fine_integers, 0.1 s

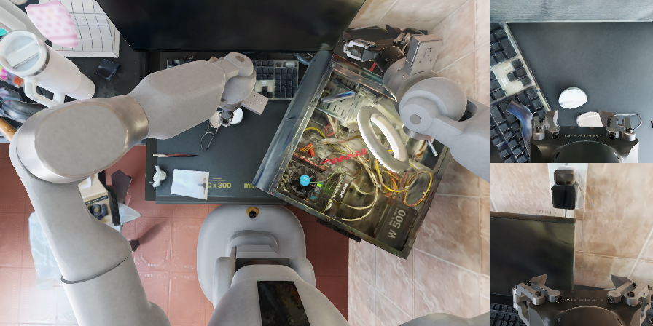R 657 -221 312, 80 12 -59, 16 -99 1, 102. L 501 95 80, 0 1 -100, -91 42 0, 69. Camera 295 74 971, 5 -2 -100, 2 -100 2
65692,-22102,31152,-27438,-2231,-13864,10180,50097,9492,7991,-16847,26497,82,6870

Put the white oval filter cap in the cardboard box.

65692,-22102,31151,-27439,-2231,-13864,10180,50457,8878,7306,-16781,26531,27,6984
